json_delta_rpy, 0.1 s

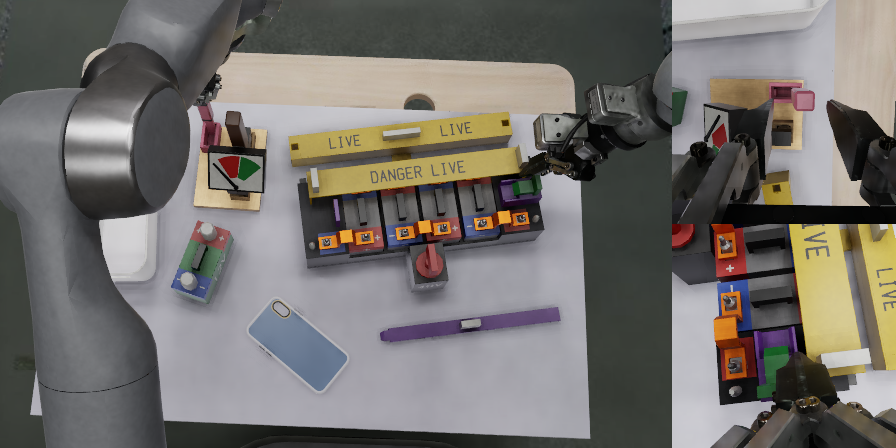R 493 -204 114, -8 47 -88, 99 16 0, 0. L 578 249 169, -1 27 -96, 100 -3 -2, 36. Camera 108 43 1230, 26 1 -97, 4 -100 0

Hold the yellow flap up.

{"left": {"position": {"x": 2.2, "y": 1.1, "z": -1.4}, "rotation": {"roll": 0.7, "pitch": -0.5, "yaw": -0.1}, "grip": 0.42}}
